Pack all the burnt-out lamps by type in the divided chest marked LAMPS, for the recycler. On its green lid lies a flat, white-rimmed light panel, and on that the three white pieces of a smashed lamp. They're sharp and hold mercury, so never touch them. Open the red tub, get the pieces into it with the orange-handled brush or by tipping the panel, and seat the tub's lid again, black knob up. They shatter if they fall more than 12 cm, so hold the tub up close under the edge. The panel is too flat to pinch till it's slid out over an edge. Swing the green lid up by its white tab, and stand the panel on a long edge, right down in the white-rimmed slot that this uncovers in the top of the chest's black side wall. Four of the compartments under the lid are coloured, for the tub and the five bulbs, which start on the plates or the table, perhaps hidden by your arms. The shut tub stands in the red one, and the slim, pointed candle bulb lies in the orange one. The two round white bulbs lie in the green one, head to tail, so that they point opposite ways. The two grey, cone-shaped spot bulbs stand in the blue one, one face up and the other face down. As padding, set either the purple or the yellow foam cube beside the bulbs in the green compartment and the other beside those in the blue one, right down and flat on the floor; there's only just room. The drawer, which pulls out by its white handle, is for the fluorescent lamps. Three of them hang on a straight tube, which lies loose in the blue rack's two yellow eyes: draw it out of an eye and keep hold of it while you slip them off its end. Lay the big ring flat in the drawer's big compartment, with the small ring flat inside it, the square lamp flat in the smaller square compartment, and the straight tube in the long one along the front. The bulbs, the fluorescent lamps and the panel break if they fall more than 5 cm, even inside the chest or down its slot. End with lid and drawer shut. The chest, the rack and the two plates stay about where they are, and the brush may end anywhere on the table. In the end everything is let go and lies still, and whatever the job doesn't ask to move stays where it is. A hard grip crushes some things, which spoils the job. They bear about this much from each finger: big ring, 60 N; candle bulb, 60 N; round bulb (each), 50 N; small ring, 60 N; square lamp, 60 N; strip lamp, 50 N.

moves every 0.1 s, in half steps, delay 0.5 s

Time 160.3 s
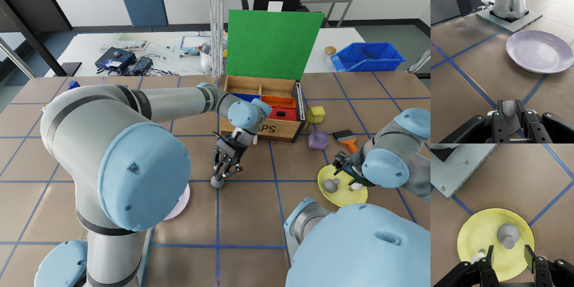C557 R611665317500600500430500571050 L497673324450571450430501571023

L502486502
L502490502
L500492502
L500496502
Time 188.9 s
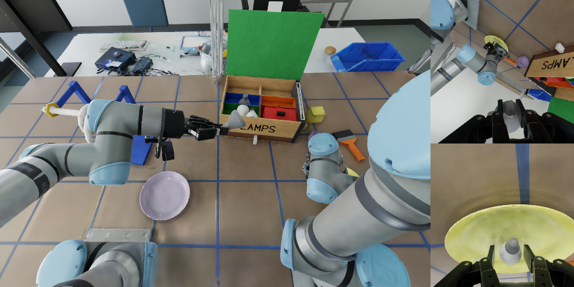C557 R622685316557581488521500598048 L505608332593535511472547583023

hold
R502466498502500506500
R506432498504500514500
R512424498507500530500
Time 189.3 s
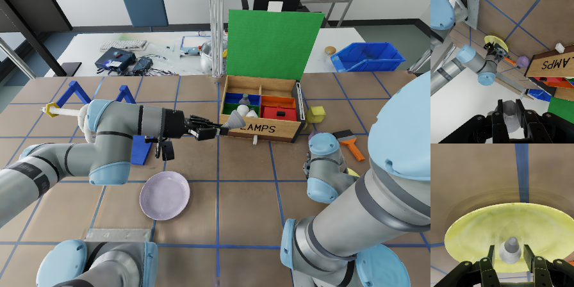C557 R623685316557581488521500598048 L505608332593535511472547583023

R518428498509500542500
R522442496511500552500
R524452496513500558500
R526458496515500562494
R526460496515500564494
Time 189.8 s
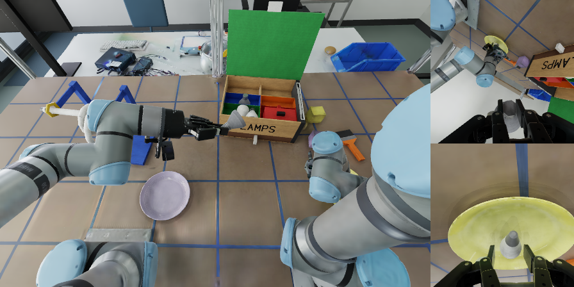C557 R623682316555583488521500598048 L505608332593535511472547583023

R528460498517500564492
R528460498517500564490
R522468498513500548500
R516478500509500532500
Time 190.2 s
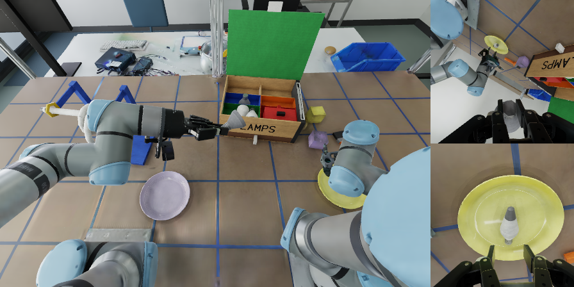C557 R625674316537592491521501598048 L505608332593535511472547583023

R510486500506500518500
R506492500502500508500
R502496500
hold
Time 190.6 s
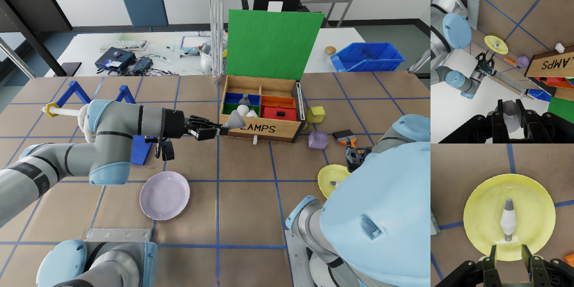C557 R628670315511599497521501598041 L505608332593535511472547583023

hold
hold
hold
hold
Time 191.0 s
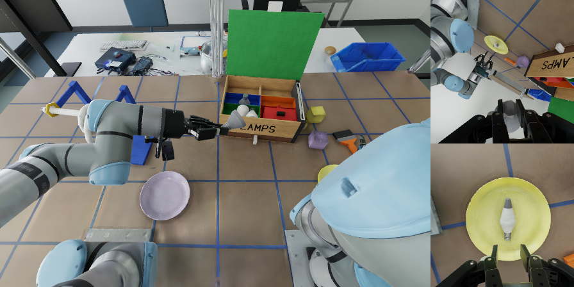C557 R629668315500600500521500598038 L505608332593535511472547583023

R502512500
R502524500
R502536500
R502546500
R502550500500502502500
R502544498
R500544498
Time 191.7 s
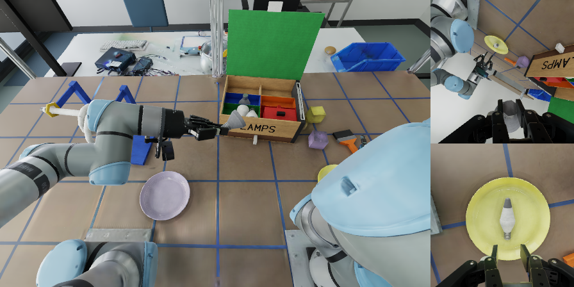C557 R630668315500600500520500598038 L505608332593535511472547583023

R500544498
R500548498
R498550498
R498552500
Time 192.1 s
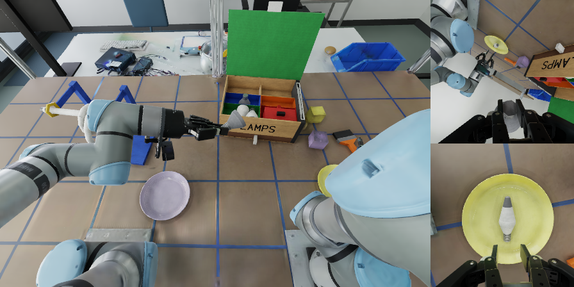C557 R630672315500600500521500598038 L505608332593535511472547583023

R498544500
R498538500
R498534498
R498526498
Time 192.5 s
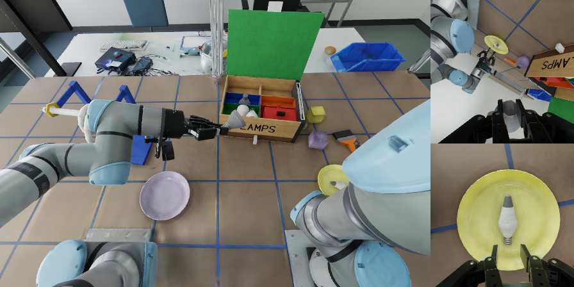C557 R630678315500600500521500598038 L505608332593535511472547583023

R498522498
R498516498
R498510500
R498506500500500500462
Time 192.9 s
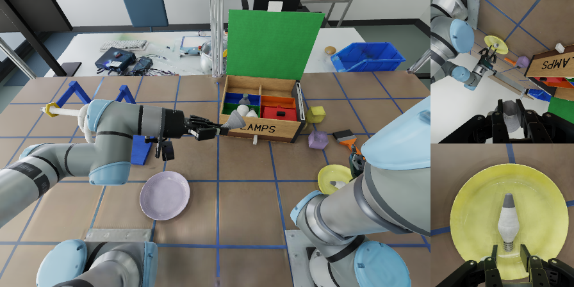C557 R631683315500600500521500598038 L505608332593535511472547583023

R498504500500500500462
R498504498500500500462
R498502498
R498502498500500500475
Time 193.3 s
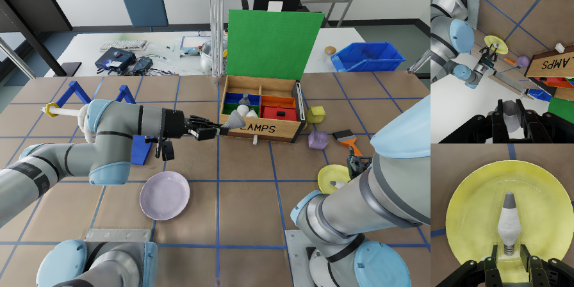C557 R631686315500600500521500598038 L505608332593535511472547583023

R498502498500500500484
R498502498500500500485
R498502498500500500484
hold
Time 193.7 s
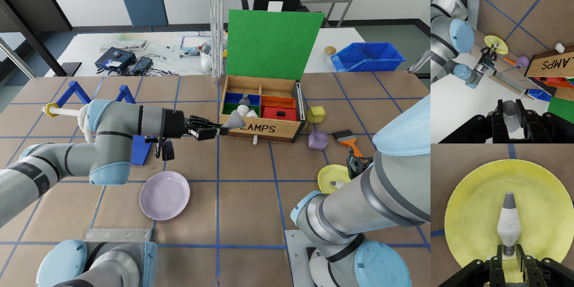C557 R631686315500600500521500598020 L505608332593535511472547583023

hold
hold
hold
R498464498
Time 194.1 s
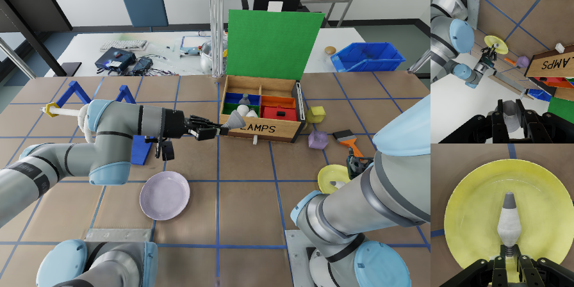C557 R631686315500600500521500598016 L505608332593535511472547583023

R498428498
R498392502
R498366506500498500490
R492358518500492500490
R484354528500488500490
R486388524500488500490
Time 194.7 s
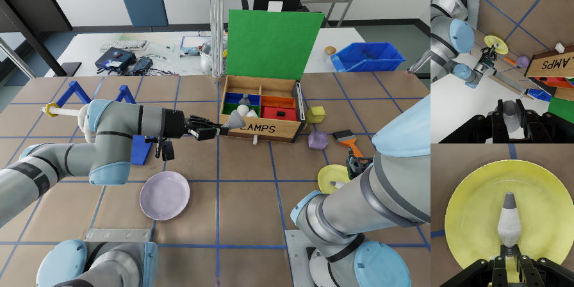C557 R630686315500600500521500598016 L505608332593535511472547583023

R488422518500490500490
R494454510
R496474506
R500486504
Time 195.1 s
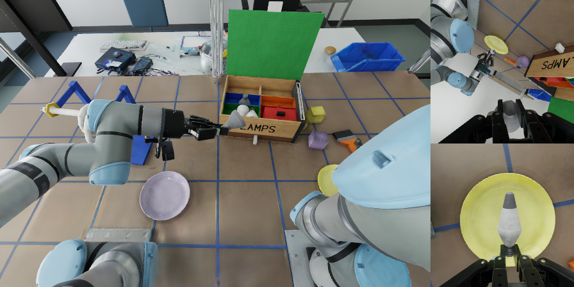C557 R630672316500600500520500598016 L505608332593535511472547583023

R500492502
R500496502
hold
hold
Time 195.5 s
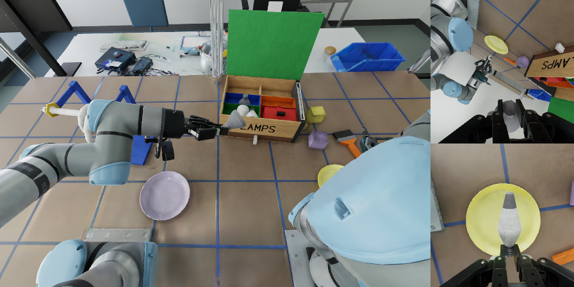C557 R628661318500600500516500599016 L505608332593535511472547583023

hold
R502498508
R505484532
R507466570
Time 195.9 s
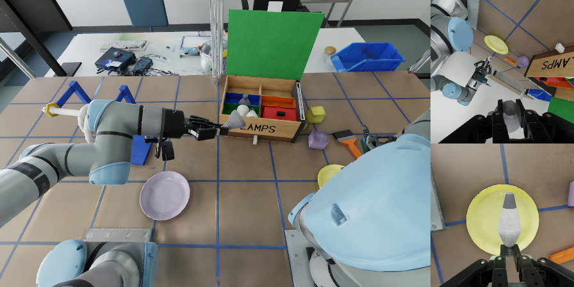C557 R628660319500600500515500599016 L505608332593535511472547583023

R506448618
R497434670
R480426718
R451426763
R452446713
R420454735
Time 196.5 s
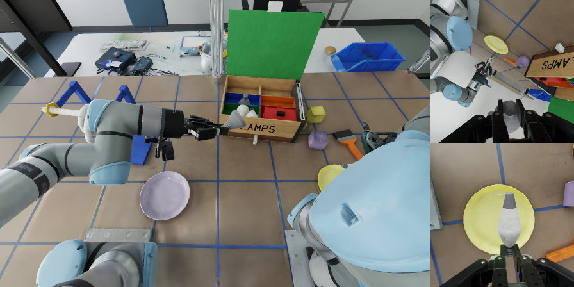C557 R629658322500600500515500599016 L505608332593535511472547583023

R384466748
R399476700
R364484714
R334494717
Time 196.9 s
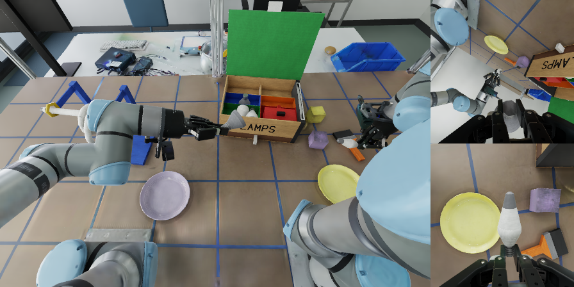C557 R628649346500600500515500599016 L505608332593535511472547583023

R361500668
R337506669
R331514653
R332516637
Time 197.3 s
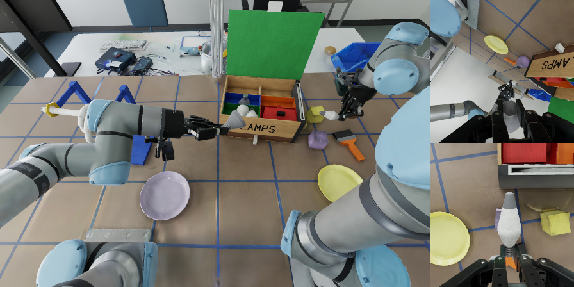C557 R617644373500600500515500599016 L505608332593535511472547583023

R360518606
R401514570
R441510539
R468508521
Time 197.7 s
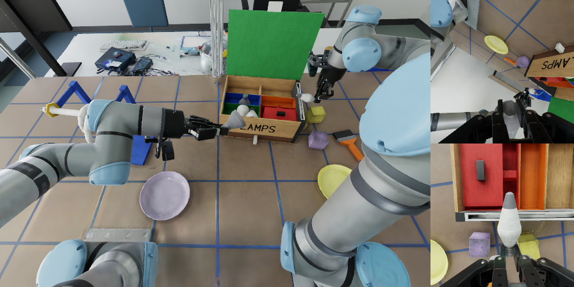C557 R599643396500600500515500599016 L505608332593535511472547583023

R484506508
R492504504
R498504502
hold
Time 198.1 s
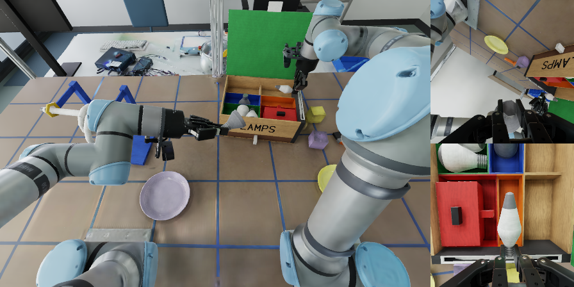C557 R582644410500600500515500599016 L505608332593535511472547583023

hold
hold
hold
hold
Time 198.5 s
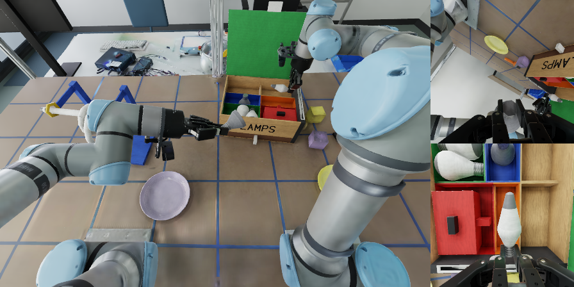C557 R579645412500600500515500599016 L505608332593535511472547583023

R502512498
R502524498
R500534498
R500542498
R500548498
R500550498
R500544500
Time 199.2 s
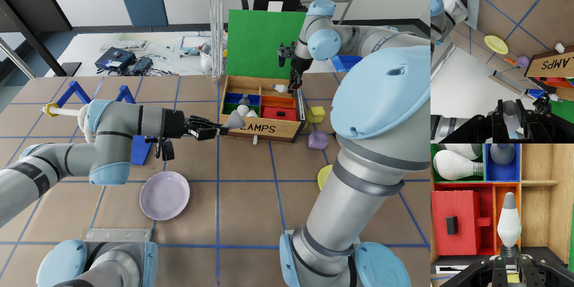C557 R579646412500600499516501599016 L505608332593535511472547583023

R498544500
R498546500
R498548500
R498550500
